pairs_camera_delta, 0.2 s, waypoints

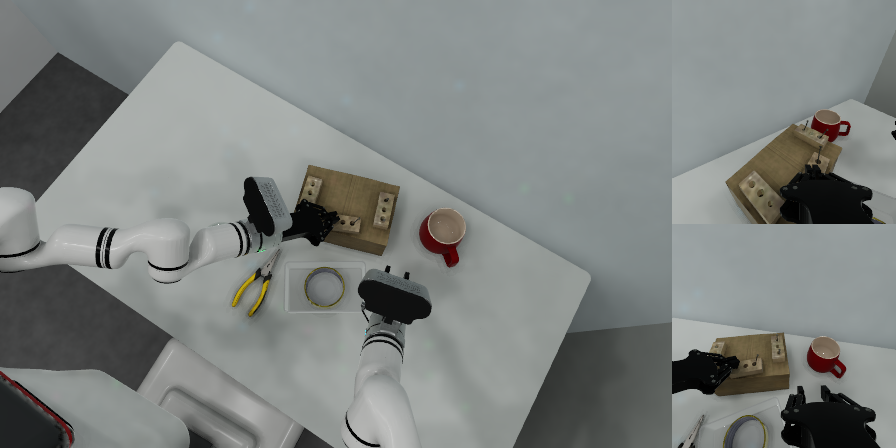R 108 95 812, 21 -40 89, 95 31 -8, 29. L -6 -12 880, 74 -16 65, 42 87 -26, 4. Camera 986, 1 -28 -96

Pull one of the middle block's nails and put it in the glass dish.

R: position x=+0 y=+0 z=+0 rotation rx=+0.0 ry=+0.0 rz=+0.0 grip=+1 | L: position x=+0 y=-6 z=-15 rotation rx=+0.2 ry=+0.1 rz=+0.0 grip=-4
